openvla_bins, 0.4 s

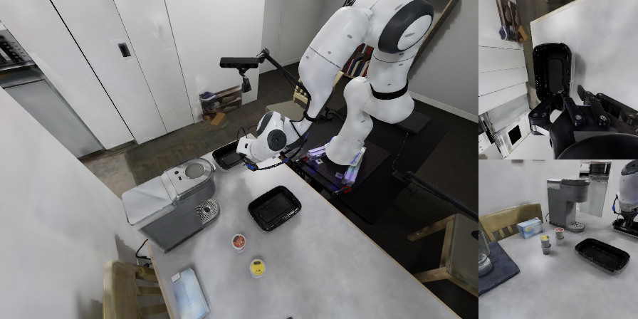R 24 6 886, -29 20 94, 45 89 -5, 33. Camera 746, 0 -66 -75

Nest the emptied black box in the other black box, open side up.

123 131 141 128 128 128 94
